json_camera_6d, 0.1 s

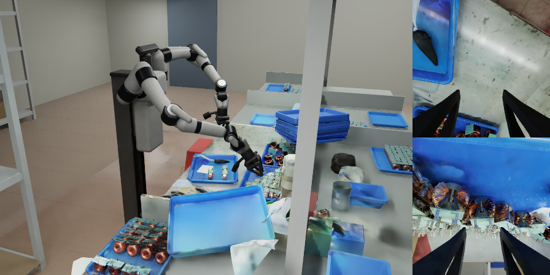R 265 167 1749, 60 78 15, 19 -32 93, 44. L 91 -43 2084, 0 94 35, -13 -34 93, 54. Camera 823, 0 -94 -34
{"right": {"position": [0.265, 0.167, 1.749], "rotation": [-0.777, 0.530, 0.340, 0.185, -0.323, 0.928], "gripper": 0.044}, "left": {"position": [0.091, -0.043, 2.084], "rotation": [-0.991, 0.045, -0.124, -0.132, -0.344, 0.930], "gripper": 0.054}}

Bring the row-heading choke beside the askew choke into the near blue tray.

{"right": {"position": [0.274, 0.178, 1.748], "rotation": [-0.773, 0.523, 0.358, 0.211, -0.320, 0.924], "gripper": 0.044}, "left": {"position": [0.091, -0.043, 2.084], "rotation": [-0.991, 0.047, -0.125, -0.133, -0.343, 0.930], "gripper": 0.055}}
